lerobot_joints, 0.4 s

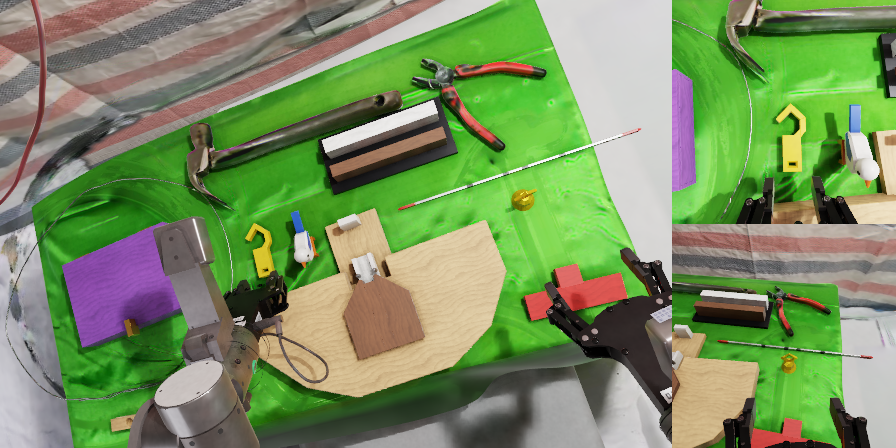R joints -47 11 -2 -103 4 -2 1, 270 -231 132, 82 12 -55, 13 -99 -2, 70. L joints 8 -1 19 -81 -15 41 22, 382 126 43, 50 -2 -86, -4 -100 1, 34. Camera 278 -105 713, 21 16 -96, -29 -93 -22
{"right_j1.pos": -46.9, "right_j2.pos": 11.4, "right_j3.pos": -1.6, "right_j4.pos": -102.8, "right_j5.pos": 4.3, "right_j6.pos": -2.3, "right_j7.pos": 0.7, "right_grip.pos": 100, "left_j1.pos": 8.4, "left_j2.pos": -0.7, "left_j3.pos": 19.1, "left_j4.pos": -81.2, "left_j5.pos": -15.4, "left_j6.pos": 41.2, "left_j7.pos": 21.6, "left_grip.pos": 49}

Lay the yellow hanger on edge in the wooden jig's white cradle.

{"right_j1.pos": -46.9, "right_j2.pos": 11.4, "right_j3.pos": -1.6, "right_j4.pos": -102.8, "right_j5.pos": 4.3, "right_j6.pos": -2.3, "right_j7.pos": 0.7, "right_grip.pos": 100, "left_j1.pos": 2.9, "left_j2.pos": 1.3, "left_j3.pos": 22.6, "left_j4.pos": -72.3, "left_j5.pos": -20.8, "left_j6.pos": 36.4, "left_j7.pos": 22.9, "left_grip.pos": 48}
